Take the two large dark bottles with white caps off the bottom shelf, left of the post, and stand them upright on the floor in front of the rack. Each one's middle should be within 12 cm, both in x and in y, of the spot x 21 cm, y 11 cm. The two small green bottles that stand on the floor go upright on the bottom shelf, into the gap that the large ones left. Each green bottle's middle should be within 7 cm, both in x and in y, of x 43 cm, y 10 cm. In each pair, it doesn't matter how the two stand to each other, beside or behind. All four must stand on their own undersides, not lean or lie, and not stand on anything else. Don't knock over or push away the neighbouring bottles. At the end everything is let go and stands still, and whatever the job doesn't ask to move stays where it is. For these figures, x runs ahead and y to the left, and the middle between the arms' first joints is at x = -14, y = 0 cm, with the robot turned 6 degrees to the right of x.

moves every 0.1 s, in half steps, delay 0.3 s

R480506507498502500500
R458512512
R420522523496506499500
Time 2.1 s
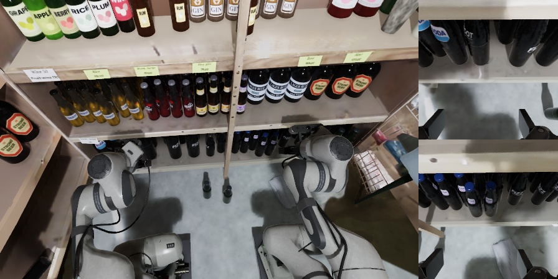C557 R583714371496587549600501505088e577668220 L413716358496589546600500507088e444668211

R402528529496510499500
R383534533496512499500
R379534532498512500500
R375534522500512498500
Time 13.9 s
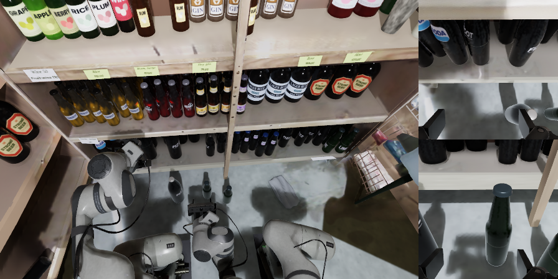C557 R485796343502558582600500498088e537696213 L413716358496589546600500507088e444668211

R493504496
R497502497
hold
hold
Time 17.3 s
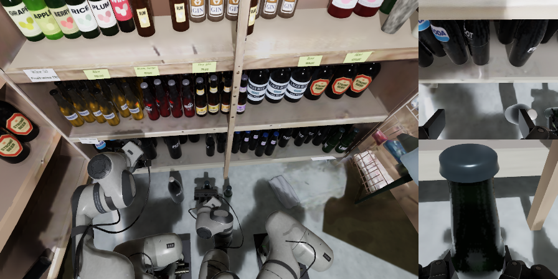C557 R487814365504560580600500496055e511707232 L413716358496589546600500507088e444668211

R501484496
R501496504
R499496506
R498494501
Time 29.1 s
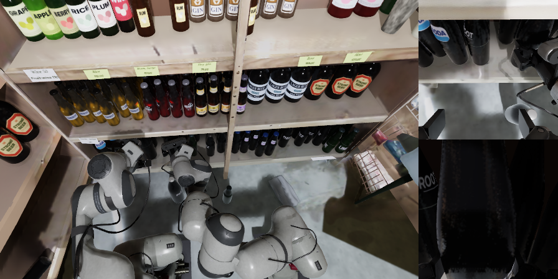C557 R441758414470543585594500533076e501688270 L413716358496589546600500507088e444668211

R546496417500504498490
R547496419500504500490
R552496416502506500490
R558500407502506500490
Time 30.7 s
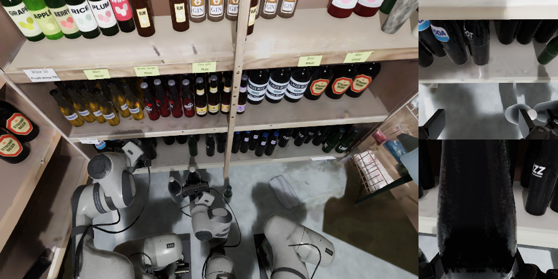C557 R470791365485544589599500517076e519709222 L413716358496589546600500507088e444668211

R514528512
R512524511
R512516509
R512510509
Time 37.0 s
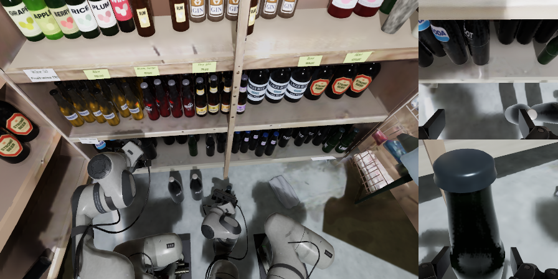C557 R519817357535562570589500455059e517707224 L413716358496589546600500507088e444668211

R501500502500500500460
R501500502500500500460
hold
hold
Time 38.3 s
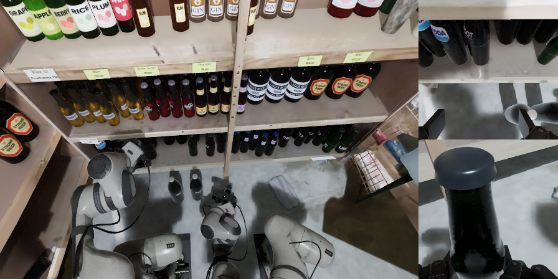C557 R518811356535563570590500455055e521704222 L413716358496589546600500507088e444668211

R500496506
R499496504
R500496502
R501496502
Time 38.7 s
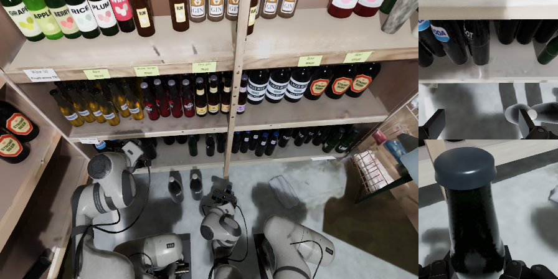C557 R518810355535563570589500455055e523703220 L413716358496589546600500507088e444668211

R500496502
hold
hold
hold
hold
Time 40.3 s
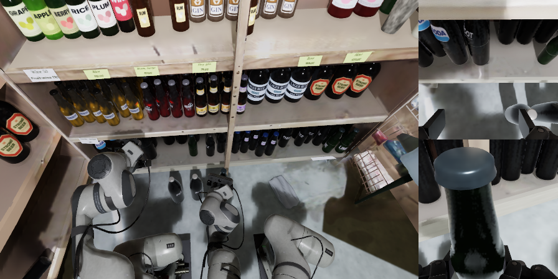C557 R509784374523561576596500471055e520690230 L413716358496589546600500507088e444668211

R421450550500472500490
R406460547500470500490
R387476542500468502490
R382484543500468502490
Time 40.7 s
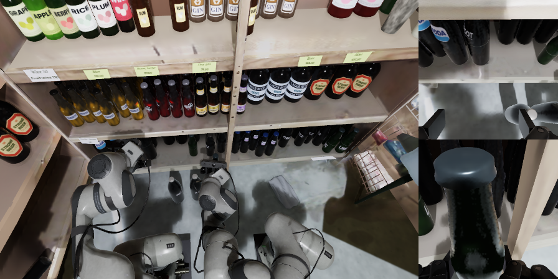C557 R497770386509561578599499489055e518678242 L413716358496589546600500507088e444668211

R376494541500470502490
R371496538500470502490
R377502537500472502490
R387502542499476504490
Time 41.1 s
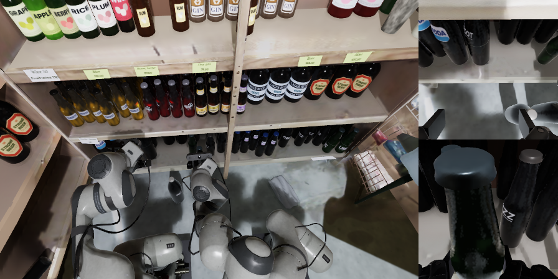C557 R473766394492562578599499512055e515673256 L413716358496589546600500507088e444668211

R414504547499482504490
R436506544500486502490
R462514536500490502490
R470524528499492504490
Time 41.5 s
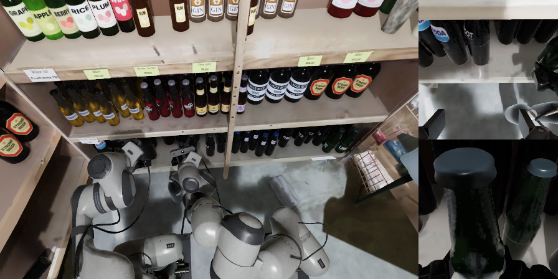C557 R451768401479562575596499528055e511673270 L413716358496589546600500507088e444668211

R482526516
R486518513
R488508505
R491504504
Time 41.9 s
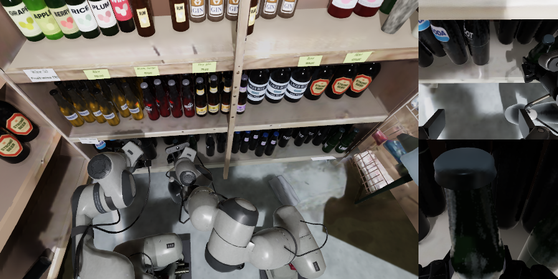C557 R447773406475563574594499533055e508675280 L413716358496589546600500507088e444668211

R494500507
R497502505
R495502503
R496502501
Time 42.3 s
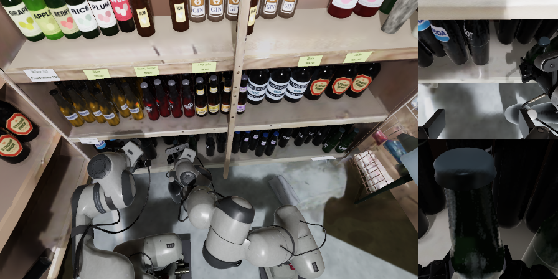C557 R446775406474562574594499534055e507677281 L413716358496589546600500507088e444668211

R496502501
R496502501
R496502501
hold
hold
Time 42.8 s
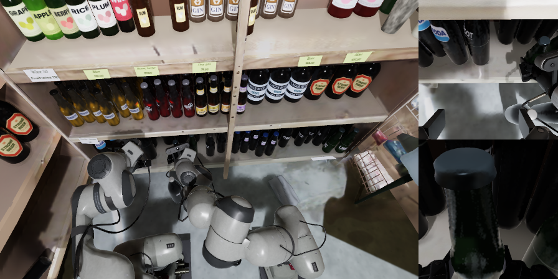C557 R446775407474562574594500533055e507677282 L413716358496589546600500507088e444668211

R500500500500500500519
R500500500500500500519
R500498500500500500519
R502494500500500500512
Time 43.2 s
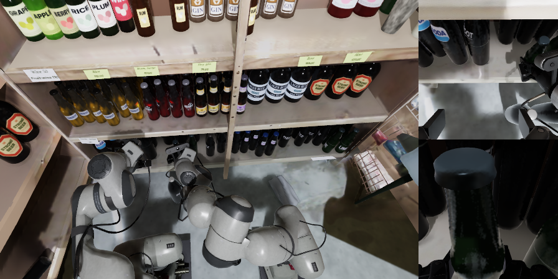C557 R445775407474562574594500533055e507677282 L413716358496589546600500507088e444668211

R508484484
R515478465
R525462432
R533452416
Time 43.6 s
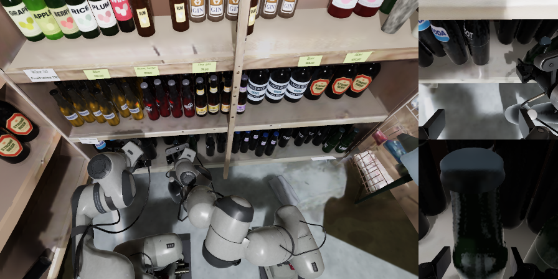C557 R446775406474562574594500534074e508676279 L413716358496589546600500507088e444668211

R535452416
R533458424
R525470451
R518480467
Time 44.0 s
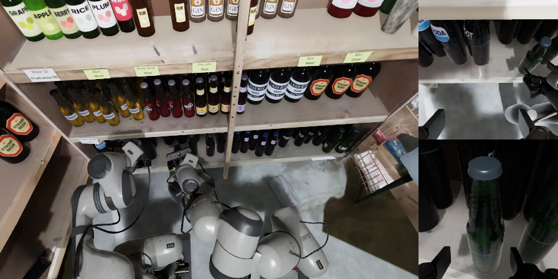C557 R451766390473562574594500534074e514670267 L413716358496589546600500507088e444668211

R509490488
R506494500
R504498501
hold
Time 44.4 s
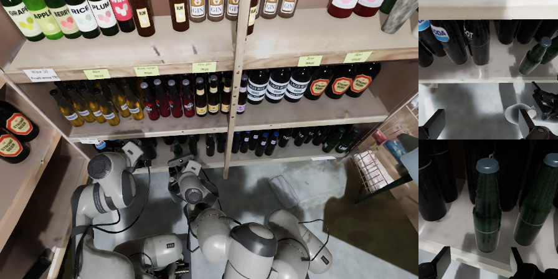C557 R453763384474562574594500534074e519667259 L413716358496589546600500507088e444668211

hold
hold
hold
hold
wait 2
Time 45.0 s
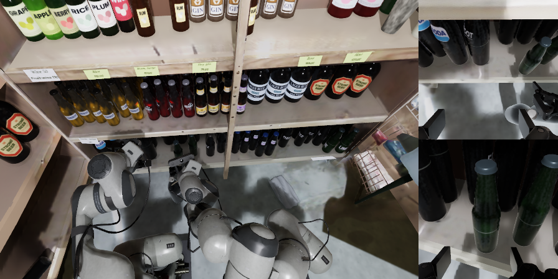C557 R453763384474562574594500533074e519667259 L413716358496589546600500507088e444668211

hold
hold
hold
hold
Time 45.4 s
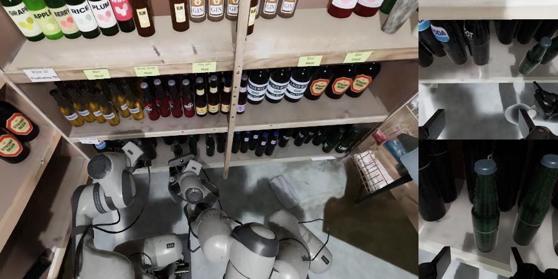C557 R453763384474562574594500534074e519667259 L413716358496589546600500507088e444668211

hold
hold
hold
hold
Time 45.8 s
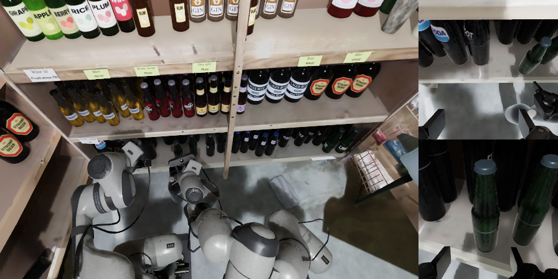C557 R453763384474562574594500534074e519667259 L413716358496589546600500507088e444668211

hold
hold
hold
hold
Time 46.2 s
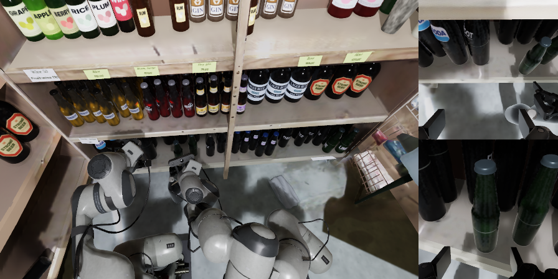C557 R453763384474562574594500534074e519667259 L413716358496589546600500507088e444668211

done
